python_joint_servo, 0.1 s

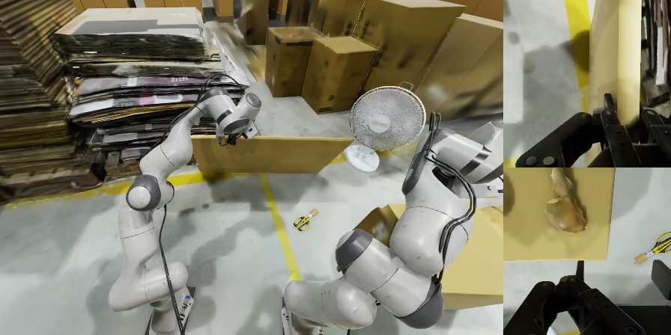R joints -9 -7 -35 -89 -2 85 -53, 359 -677 521, 4 1 -100, -14 99 0, 70. L joints 24 52 -100 -70 86 65 35, 654 119 488, 33 38 -86, 91 10 40, 19. Camera -121 -48 1152, 67 4 -75, 9 -100 3
right.servo_j([-0.153, -0.114, -0.616, -1.546, -0.038, 1.489, -0.933])
right.gripper.move(0.070)
left.servo_j([0.424, 0.899, -1.744, -1.223, 1.508, 1.143, 0.602])
left.gripper.move(0.019)

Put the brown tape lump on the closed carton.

right.servo_j([-0.134, -0.086, -0.589, -1.455, -0.055, 1.395, -0.848])
left.gripper.move(0.000)
